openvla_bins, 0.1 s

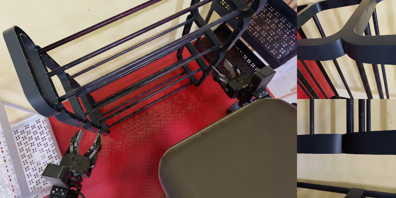R 261 -117 645, -45 -74 49, 89 -45 13, 51. L -192 119 574, 17 -79 59, 98 18 -5, 53. Camera 848, 0 -28 -96

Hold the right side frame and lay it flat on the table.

126 126 129 128 129 127 81 128 126 130 128 128 129 105
